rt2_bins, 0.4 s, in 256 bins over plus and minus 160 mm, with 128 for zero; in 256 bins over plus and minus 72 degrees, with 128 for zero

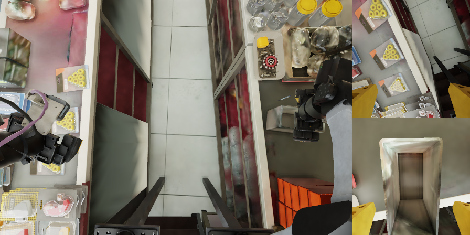R 387 -361 71, -6 -26 -96, -99 12 3, 93. L 327 310 216, 24 3 -97, -39 -91 -12, 87. Camera 306 -2 697, 13 4 -99, 1 -100 -4

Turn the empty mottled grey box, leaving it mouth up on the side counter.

0 123 128 108 129 130 128 0 154 176 64 124 148 96 19
